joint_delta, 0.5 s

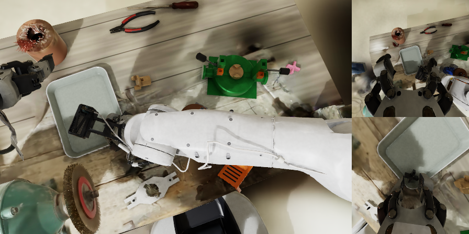R joints 22 -103 -31 -62 33 11 34, 490 211 49, 34 48 -81, 82 -58 0, 36. L joints -28 -33 -8 -89 -3 21 -70, 574 278 330, 69 -15 -70, -21 -98 0, 88. Camera 344 107 703, 19 -11 -98, -31 -95 4

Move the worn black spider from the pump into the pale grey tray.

R484501504506483503499491 L483501521500491500507499
